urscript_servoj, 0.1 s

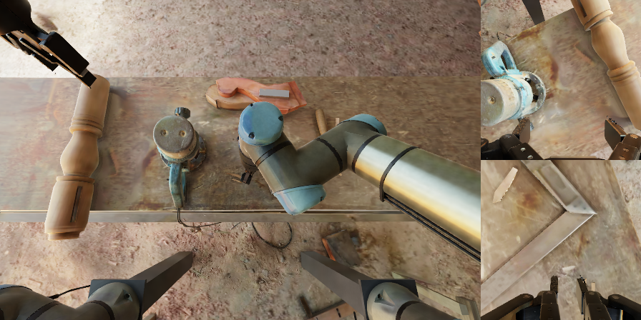R joints 121 -70 108 -128 -90 -36, 409 -1 63, -1 0 -100, -93 38 1, 23. L joints 71 -87 84 -87 -90 7, 529 363 348, -1 0 -100, 42 91 0, 84. Camera 258 32 669, 28 0 -96, 0 -100 0
servoj([2.1057, -1.2180, 1.8778, -2.2407, -1.5729, -0.6324]) # right
rq_move(187) # right
servoj([1.2444, -1.5151, 1.4575, -1.5162, -1.5791, 0.1223]) # left
rq_move(9) # left

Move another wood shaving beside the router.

servoj([1.9844, -1.2915, 1.9685, -2.2583, -1.5748, -0.4875]) # right
rq_move(189) # right
rq_move(11) # left
